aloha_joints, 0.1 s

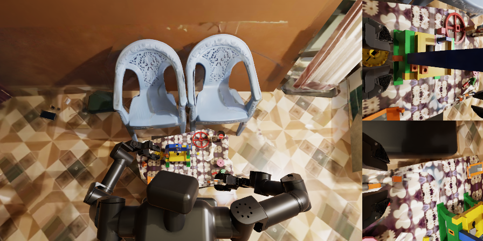R joints -63 -69 132 -94 -28 -19 8, 217 -244 55, 12 64 -76, 99 -13 4, 36. L joints -14 34 -27 -83 -12 7 -69, 396 148 92, 2 -64 -76, -100 -3 0, 28. Camera 35 -27 1405, 43 2 -90, 2 -100 -1
[-0.248, 0.591, -0.467, -1.448, -0.203, 0.124, -1.206, 0.33, -1.105, -1.213, 2.305, -1.648, -0.489, -0.339, 0.133, 0.43]

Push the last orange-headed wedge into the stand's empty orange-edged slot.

[-0.248, 0.591, -0.467, -1.448, -0.203, 0.124, -1.206, 0.34, -1.094, -1.198, 2.302, -1.625, -0.543, -0.342, 0.161, 0.44]
